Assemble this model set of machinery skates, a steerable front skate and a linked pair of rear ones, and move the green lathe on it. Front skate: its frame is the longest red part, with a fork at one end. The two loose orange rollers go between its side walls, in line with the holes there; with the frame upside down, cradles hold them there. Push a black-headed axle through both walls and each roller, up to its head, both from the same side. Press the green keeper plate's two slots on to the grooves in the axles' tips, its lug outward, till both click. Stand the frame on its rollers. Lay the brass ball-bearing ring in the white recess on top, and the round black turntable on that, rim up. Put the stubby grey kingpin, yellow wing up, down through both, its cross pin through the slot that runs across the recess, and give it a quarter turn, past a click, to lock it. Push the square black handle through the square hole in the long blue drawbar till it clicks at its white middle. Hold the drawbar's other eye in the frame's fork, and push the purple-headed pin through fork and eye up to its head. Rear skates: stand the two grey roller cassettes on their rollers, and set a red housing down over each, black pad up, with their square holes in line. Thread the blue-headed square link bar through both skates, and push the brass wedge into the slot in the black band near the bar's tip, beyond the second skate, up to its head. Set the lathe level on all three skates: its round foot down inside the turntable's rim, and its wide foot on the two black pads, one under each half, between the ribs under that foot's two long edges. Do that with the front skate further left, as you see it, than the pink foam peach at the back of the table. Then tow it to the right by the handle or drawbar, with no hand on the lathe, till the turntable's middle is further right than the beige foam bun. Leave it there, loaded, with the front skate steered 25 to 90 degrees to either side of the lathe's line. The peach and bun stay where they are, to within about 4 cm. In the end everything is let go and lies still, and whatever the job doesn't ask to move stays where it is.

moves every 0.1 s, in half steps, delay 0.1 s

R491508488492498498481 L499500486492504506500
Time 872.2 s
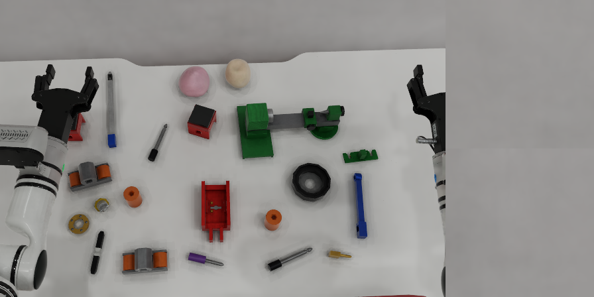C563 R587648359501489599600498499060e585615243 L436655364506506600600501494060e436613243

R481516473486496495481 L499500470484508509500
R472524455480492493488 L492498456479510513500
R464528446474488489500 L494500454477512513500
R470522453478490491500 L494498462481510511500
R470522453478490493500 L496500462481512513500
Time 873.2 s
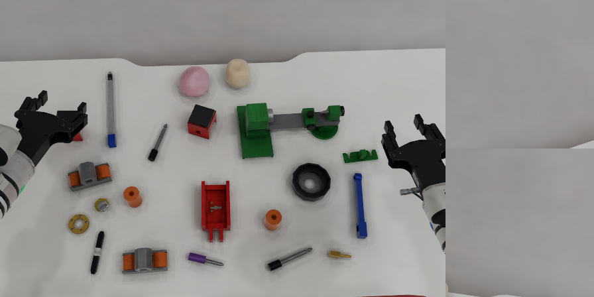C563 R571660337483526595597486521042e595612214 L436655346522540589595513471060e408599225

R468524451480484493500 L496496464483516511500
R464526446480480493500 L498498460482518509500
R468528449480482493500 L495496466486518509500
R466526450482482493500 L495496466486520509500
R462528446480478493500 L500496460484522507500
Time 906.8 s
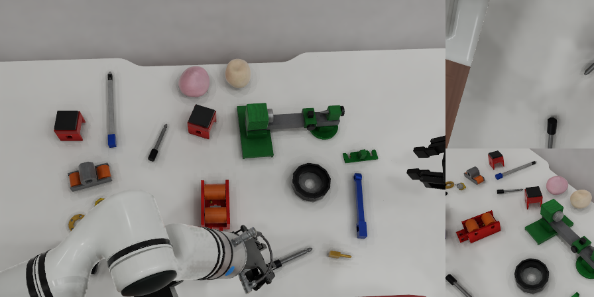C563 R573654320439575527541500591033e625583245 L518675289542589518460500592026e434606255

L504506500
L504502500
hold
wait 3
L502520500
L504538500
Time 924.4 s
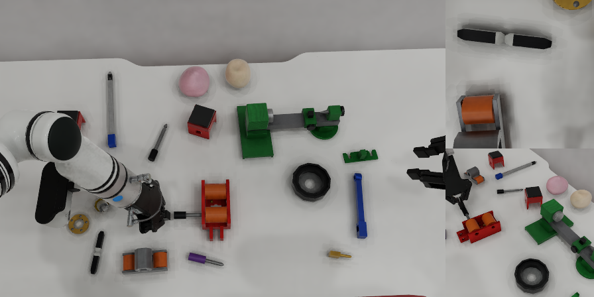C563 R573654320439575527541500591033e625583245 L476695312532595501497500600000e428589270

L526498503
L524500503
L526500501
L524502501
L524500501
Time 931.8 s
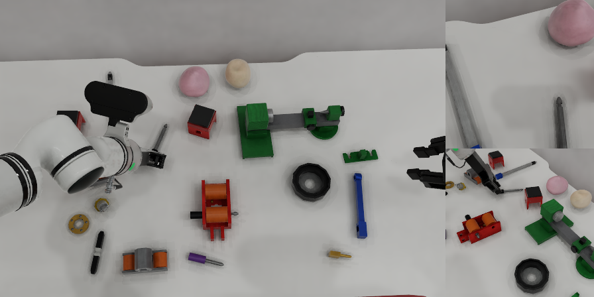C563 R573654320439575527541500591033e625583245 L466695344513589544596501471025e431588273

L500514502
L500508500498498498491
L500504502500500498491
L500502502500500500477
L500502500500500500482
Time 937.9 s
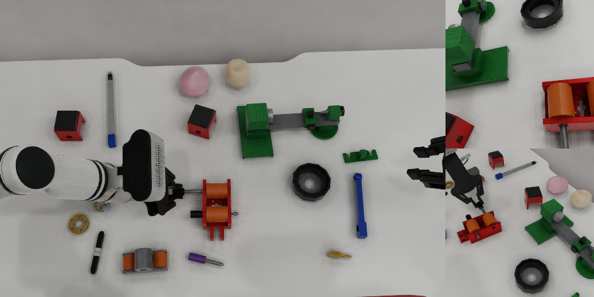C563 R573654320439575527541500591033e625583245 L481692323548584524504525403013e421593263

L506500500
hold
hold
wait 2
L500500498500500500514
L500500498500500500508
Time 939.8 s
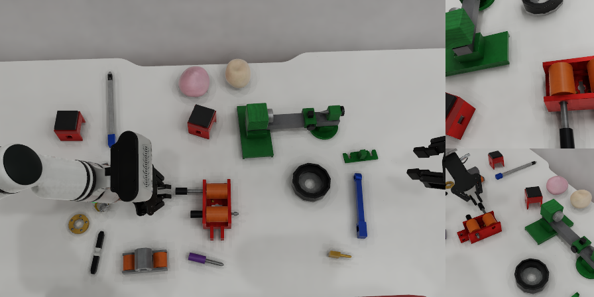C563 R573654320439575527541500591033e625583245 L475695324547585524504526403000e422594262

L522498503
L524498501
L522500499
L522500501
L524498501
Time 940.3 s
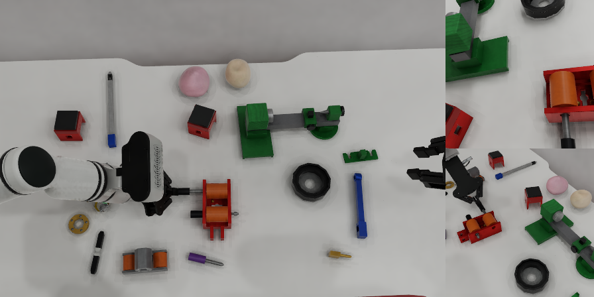C563 R573654320439575527541500591033e625583245 L479695324547585525504526403000e423595263

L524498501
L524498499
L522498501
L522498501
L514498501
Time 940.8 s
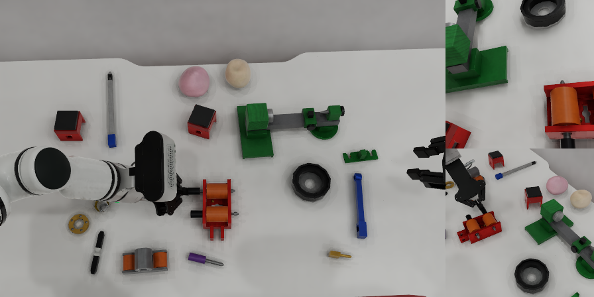C563 R573654320439575527541500591033e625583245 L484695324547585525504526403000e425595264

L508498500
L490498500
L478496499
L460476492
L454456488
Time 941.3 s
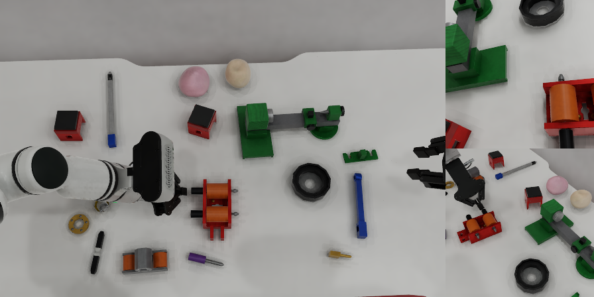C563 R573654320439575527541500591033e625583245 L481693324548584525504526403000e422593263

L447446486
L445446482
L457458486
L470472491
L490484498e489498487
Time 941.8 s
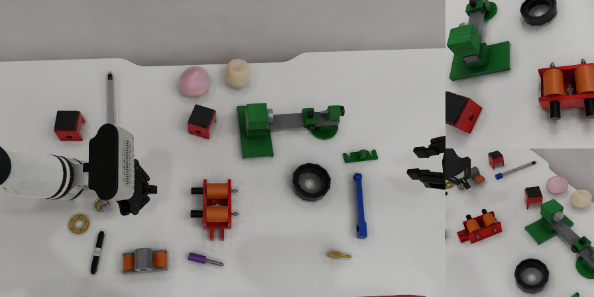C563 R573654320439575527541500591033e625583245 L470683320547585524503526404000e411586259

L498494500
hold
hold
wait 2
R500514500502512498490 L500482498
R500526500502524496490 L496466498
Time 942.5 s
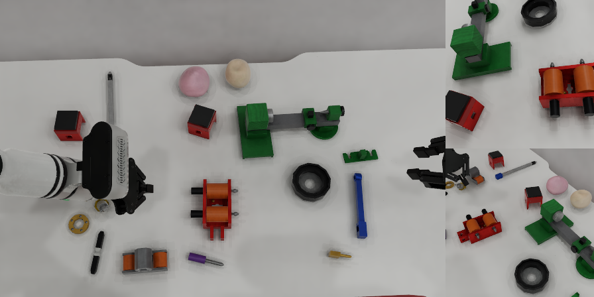C563 R573654320440575529543500590032e625583244 L470681320547585524504526403000e409585257

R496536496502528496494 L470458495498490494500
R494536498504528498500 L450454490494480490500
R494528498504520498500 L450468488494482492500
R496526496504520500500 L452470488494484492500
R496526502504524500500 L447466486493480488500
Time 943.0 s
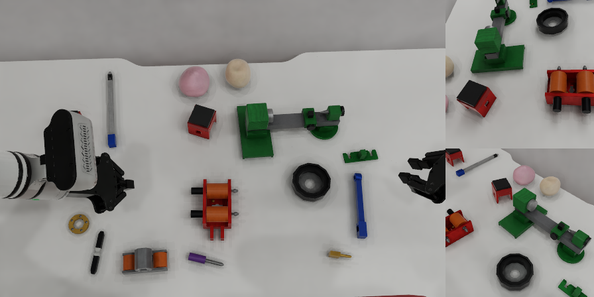C563 R573662321450575543562497578024e625587234 L462671318550582527516522404000e402580251

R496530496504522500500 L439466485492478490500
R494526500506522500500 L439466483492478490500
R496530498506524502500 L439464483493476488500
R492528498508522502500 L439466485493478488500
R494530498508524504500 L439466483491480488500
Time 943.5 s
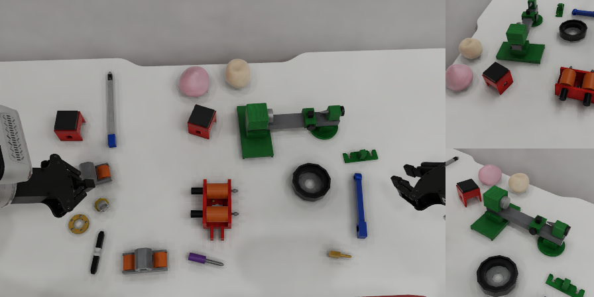C563 R573669321461573556578494562024e621593226 L449662314554578532536513408000e395575240

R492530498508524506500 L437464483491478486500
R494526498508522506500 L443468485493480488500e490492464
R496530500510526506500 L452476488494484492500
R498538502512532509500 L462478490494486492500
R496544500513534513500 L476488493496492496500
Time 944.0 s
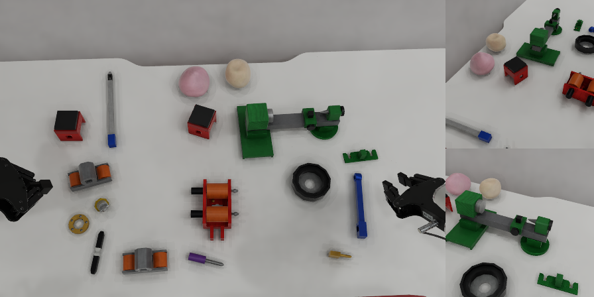C563 R572676321471566569590494544024e608604215 L436654311557575535551502414000e393573233

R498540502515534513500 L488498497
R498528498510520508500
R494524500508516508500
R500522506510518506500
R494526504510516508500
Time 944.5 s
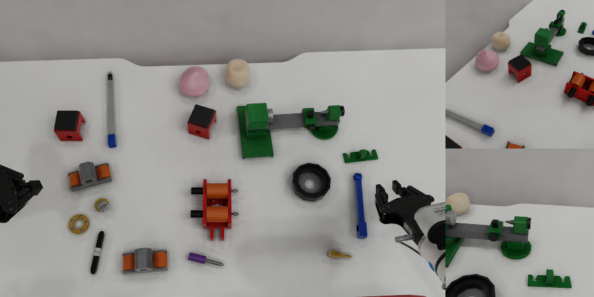C563 R571684322483556581597498522024e595611209 L434654310557574536553500415000e392572231

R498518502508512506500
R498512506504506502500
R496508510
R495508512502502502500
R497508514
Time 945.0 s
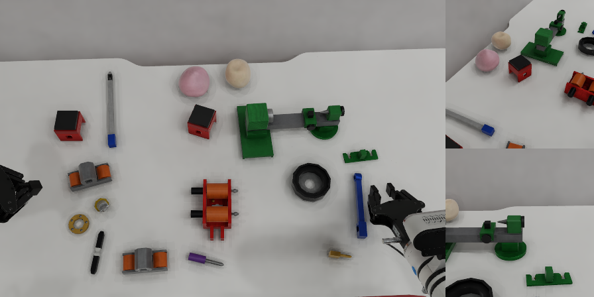C563 R571688323487552585599500515024e591613212 L434654310557574536553500415000e392572231

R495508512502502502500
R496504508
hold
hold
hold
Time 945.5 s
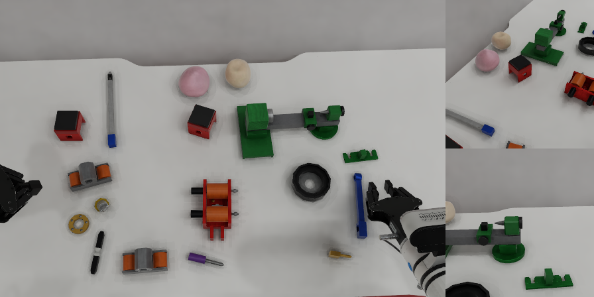C563 R570689325487551585599501514024e591614215 L434654310557574536553501415000e392572231

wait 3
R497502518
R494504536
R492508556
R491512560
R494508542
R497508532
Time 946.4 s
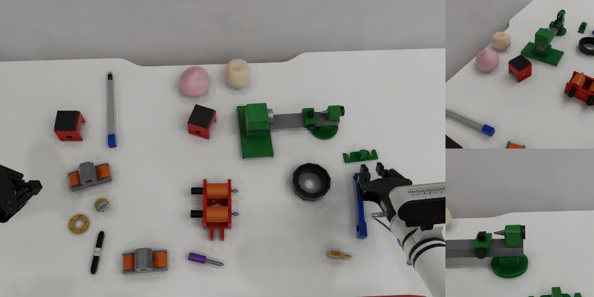C563 R568691335487550585599501514024e589616224 L434654310557574536553501415000e392572231

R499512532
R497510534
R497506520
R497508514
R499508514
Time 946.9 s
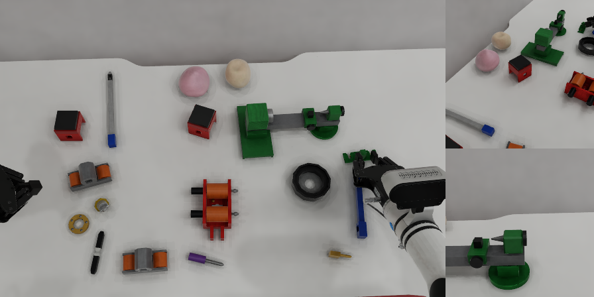C563 R568693342487551585599502514024e588616232 L434654310557574536553501415000e392572231

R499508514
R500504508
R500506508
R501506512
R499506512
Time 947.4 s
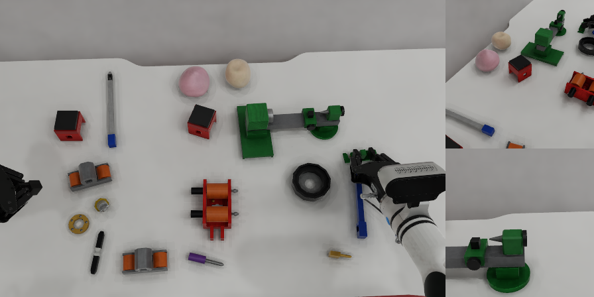C563 R567695345487551585599502514024e588616237 L434654310557574536553501415000e392572231

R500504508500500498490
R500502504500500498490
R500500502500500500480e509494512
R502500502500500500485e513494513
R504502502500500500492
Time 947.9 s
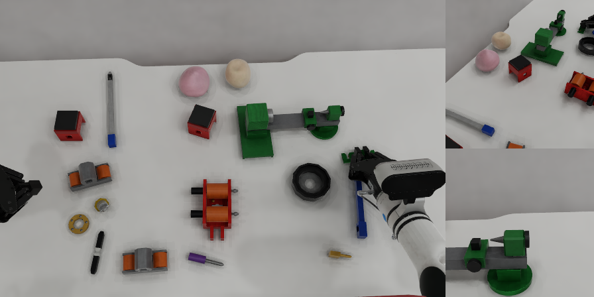C563 R567696346487551585599502514010e588616239 L434654310557574536553501415000e392572231

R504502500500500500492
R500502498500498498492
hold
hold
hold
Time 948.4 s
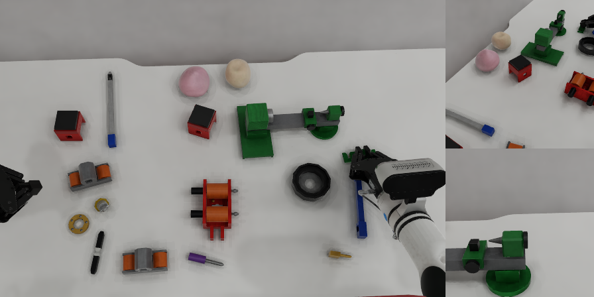C563 R567696346487550586599502514010e588615240 L434654310557574536553501415000e392572231

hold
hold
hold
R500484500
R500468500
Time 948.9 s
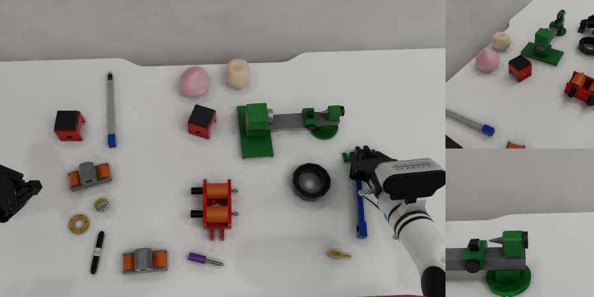C563 R567695346487551585599501514010e588615240 L434654310557574536553501415000e392572231

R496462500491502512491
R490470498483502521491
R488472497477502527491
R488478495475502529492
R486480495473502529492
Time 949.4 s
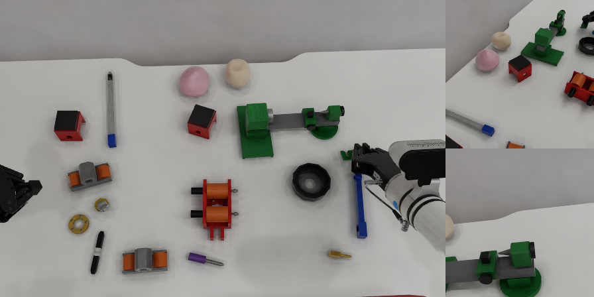C563 R564690344479560577598517514010e584617233 L434654310557574536553501415000e392572231

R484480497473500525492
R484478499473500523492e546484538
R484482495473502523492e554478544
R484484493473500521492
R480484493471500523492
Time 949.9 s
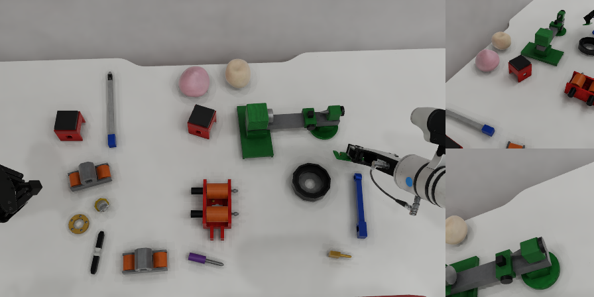C563 R558686341463573558590544502010e590614242 L434654310557574536553501415000e392572231

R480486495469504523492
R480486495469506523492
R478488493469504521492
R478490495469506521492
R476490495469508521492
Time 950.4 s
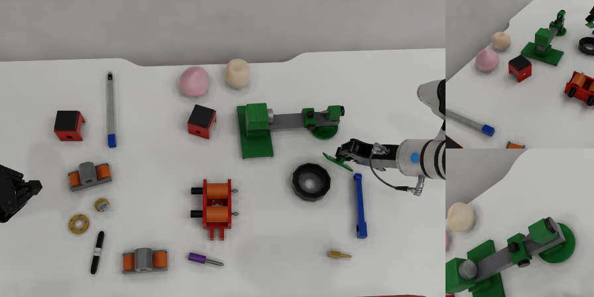C563 R553684338450577539580559485010e593609254 L434654310557574536553501415000e392572231

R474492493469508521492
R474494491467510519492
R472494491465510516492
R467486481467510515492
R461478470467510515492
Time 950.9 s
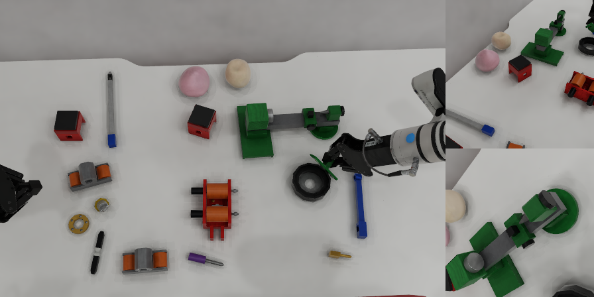C563 R546683334439577520567563460010e590601268 L434654310557574536553501415000e392572231

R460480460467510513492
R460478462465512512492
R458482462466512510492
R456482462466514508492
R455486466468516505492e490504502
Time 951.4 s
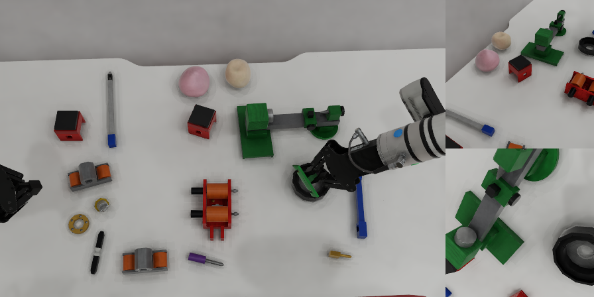C563 R535678323432573502552550431010e587598273 L434654310557574536553501415000e392572231

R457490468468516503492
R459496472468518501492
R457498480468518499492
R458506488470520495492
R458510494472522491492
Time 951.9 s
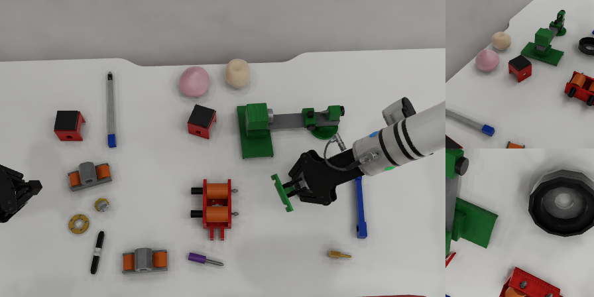C563 R526677317431572493540528413010e583599274 L434654310557574536553501415000e392572231

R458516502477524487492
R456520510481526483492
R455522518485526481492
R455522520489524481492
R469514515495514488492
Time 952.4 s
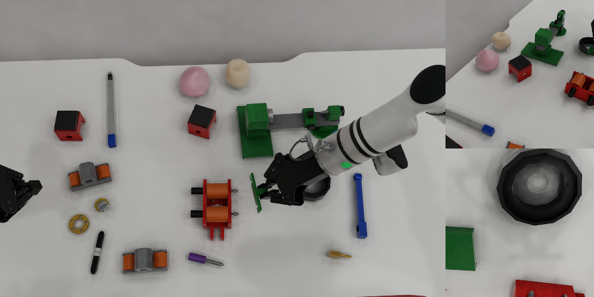C563 R516682319440580492518504402010e575599276 L434654310557574536553501415000e392572231

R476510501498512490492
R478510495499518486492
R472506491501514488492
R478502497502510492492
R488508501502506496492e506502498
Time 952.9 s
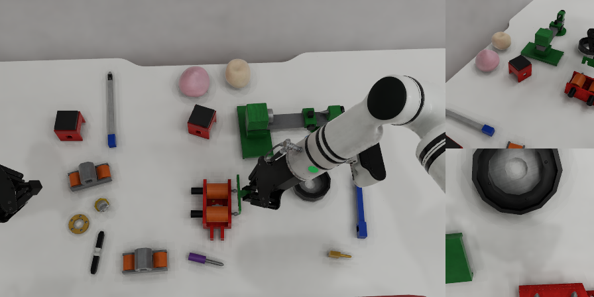C563 R510684318448586497504499400010e572602273 L434654310557574536553501415000e392572231

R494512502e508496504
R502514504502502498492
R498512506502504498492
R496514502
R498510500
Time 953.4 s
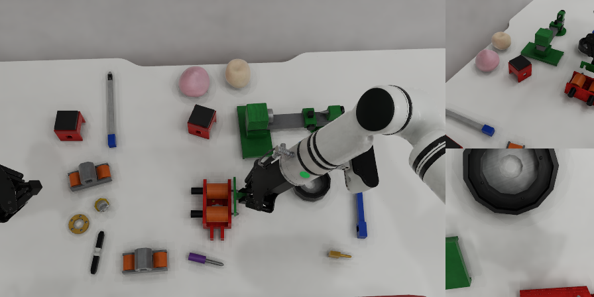C563 R509687318450586499501500400010e572602273 L434654310557574536553501415000e392572231

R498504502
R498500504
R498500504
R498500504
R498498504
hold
